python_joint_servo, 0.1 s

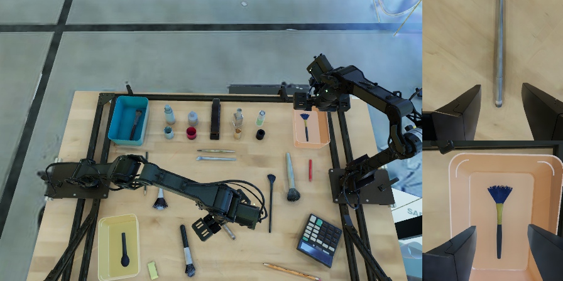R joints -62 86 60 -56 4 28, 258 -342 116, 16 -1 -99, -2 -100 0, 43. L joints -15 137 124 -72 0 -144, -139 -10 79, -3 -7 -100, 62 -78 3, 34. Camera -297 22 1046, 41 1 -91, 2 -100 0
right.servo_j([-1.081, 1.499, 1.056, -0.973, 0.077, 0.483])
right.gripper.move(0.043)
left.servo_j([-0.267, 2.396, 2.161, -1.259, -0.003, -2.513])
left.gripper.move(0.034)

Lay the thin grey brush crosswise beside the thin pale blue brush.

left.servo_j([-0.267, 2.392, 2.155, -1.256, -0.003, -2.513])
